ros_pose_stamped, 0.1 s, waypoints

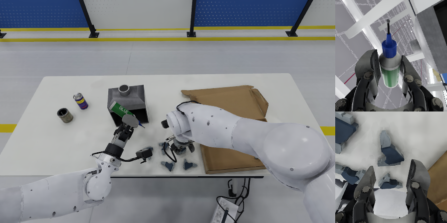R 473 -25 30, 1 -2 -100, 43 -90 2, 55. L 516 175 211, 92 -35 15, 32 48 -82, 34. Camera 145 25 774, 58 2 -81, 1 -100 -2
right_pose: {position: {x: 0.4733, y: -0.0245, z: 0.0305}, orientation: {x: 0.976, y: 0.219, z: 0.003, w: 0.010}}
right_gripper: {position: 0.0547}
left_pose: {position: {x: 0.5164, y: 0.1753, z: 0.2106}, orientation: {x: -0.194, y: 0.621, z: -0.470, w: 0.596}}
left_gripper: {position: 0.0341}

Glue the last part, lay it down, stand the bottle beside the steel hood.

right_pose: {position: {x: 0.4732, y: -0.0331, z: 0.0687}, orientation: {x: 0.987, y: 0.158, z: 0.017, w: 0.015}}
right_gripper: {position: 0.0560}
left_pose: {position: {x: 0.5167, y: 0.1751, z: 0.2110}, orientation: {x: -0.194, y: 0.621, z: -0.470, w: 0.597}}
left_gripper: {position: 0.0000}
